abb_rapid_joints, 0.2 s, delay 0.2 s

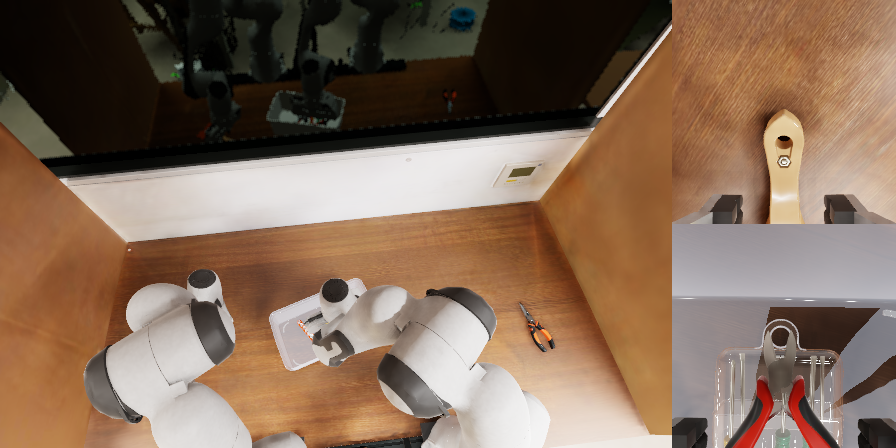R joints 43 27 -3 -140 7 166 60, 374 39 41, 0 0 -100, 30 -95 0, 77. L joints 17 25 8 -141 33 159 91, 405 442 44, -15 21 -97, -81 -59 0, 43. Camera 65 49 1203, 50 -3 -87, -10 -99 -2
T_ROB_R: MoveAbsJ [42.5,26.8,-3.3,-139.6,6.5,166.1,60.2], vmax, fine, tool0;
T_ROB_R: g_MoveTo 77.0;
T_ROB_L: MoveAbsJ [16.7,25.0,7.8,-140.5,33.0,158.8,90.7], vmax, fine, tool0;
T_ROB_L: g_MoveTo 42.7;

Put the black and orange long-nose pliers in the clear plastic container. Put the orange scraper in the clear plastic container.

T_ROB_R: MoveAbsJ [42.8,19.4,-4.6,-142.4,5.0,161.5,60.6], vmax, fine, tool0;
T_ROB_R: g_MoveTo 77.5;
T_ROB_L: g_MoveTo 42.4;
